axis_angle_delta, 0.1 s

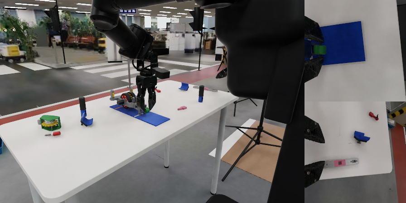R 361 -585 102, 68 18 -71, 9 -98 -16, 40. L 408 22 43, 1 0 -100, 10 99 0, 33. Camera -232 644 403, 65 -68 -34, -72 -70 0

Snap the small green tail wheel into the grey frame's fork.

right position: 0.0 -1.6 -2.2; rotation: -0.96 -0.23 0.18 3.2; gripper: 4.0
left position: 0.0 0.0 0.0; rotation: 0.06 -0.09 0.99 0.1; gripper: 0.0
